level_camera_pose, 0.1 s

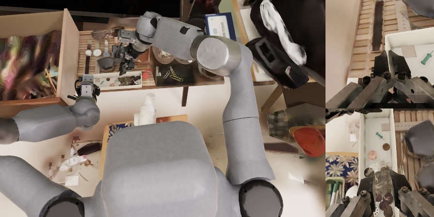R -194 1052 626, -47 88 -7, -15 0 99, 23. L -338 1105 613, -19 60 78, 97 22 7, 5. Camera 1139, -1 92 40, 100 1 0
R452763407453588493485500599023 L415776403481560578597522507005

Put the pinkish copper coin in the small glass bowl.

R446767403452587488475500597022 L415776403481560578597522506001
